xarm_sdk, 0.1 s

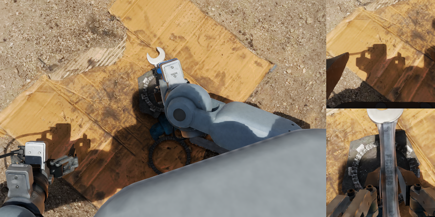R 388 -76 81, 42 1 -91, 0 -100 -1, 23. L 306 235 194, 60 -21 -77, -33 -94 -1, 101. Camera 97 29 1208, 20 -7 -98, -31 -95 0
right.set_servo_cartesian([387.6, -76.0, 80.7, -179.7, -24.8, 0.1])
right.set_gripper_position(190)
left.set_servo_cartesian([306.4, 235.3, 194.5, -179.6, -39.7, -19.7])
left.set_gripper_position(847)

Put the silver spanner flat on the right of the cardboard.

right.set_servo_cartesian([393.2, -111.9, 92.1, -180.4, -24.6, 0.9])
right.set_gripper_position(0)
left.set_servo_cartesian([306.5, 235.3, 194.4, -179.6, -39.7, -19.6])
